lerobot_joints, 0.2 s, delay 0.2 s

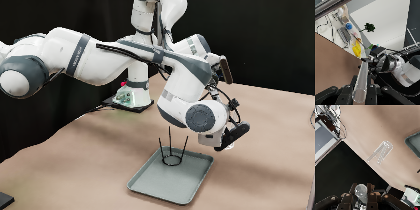R joints 14 45 15 -73 69 120 24, 659 -8 305, -10 93 -35, -68 -32 -65, 21. L joints -16 14 -16 -120 -137 140 86, 596 85 322, 53 -84 -15, -25 -32 91, 21. Camera 954 -1038 767, -43 82 -38, 88 47 0
{"right_j1.pos": 14.0, "right_j2.pos": 45.0, "right_j3.pos": 14.9, "right_j4.pos": -73.0, "right_j5.pos": 69.1, "right_j6.pos": 119.6, "right_j7.pos": 24.2, "right_grip.pos": 24, "left_j1.pos": -15.7, "left_j2.pos": 13.9, "left_j3.pos": -15.8, "left_j4.pos": -120.3, "left_j5.pos": -137.5, "left_j6.pos": 139.5, "left_j7.pos": 86.1, "left_grip.pos": 24}

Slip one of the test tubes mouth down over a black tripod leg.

{"right_j1.pos": 13.8, "right_j2.pos": 44.4, "right_j3.pos": 14.8, "right_j4.pos": -73.8, "right_j5.pos": 69.3, "right_j6.pos": 119.5, "right_j7.pos": 23.9, "right_grip.pos": 0, "left_j1.pos": -15.6, "left_j2.pos": 13.7, "left_j3.pos": -15.8, "left_j4.pos": -120.5, "left_j5.pos": -137.2, "left_j6.pos": 139.2, "left_j7.pos": 85.9, "left_grip.pos": 0}
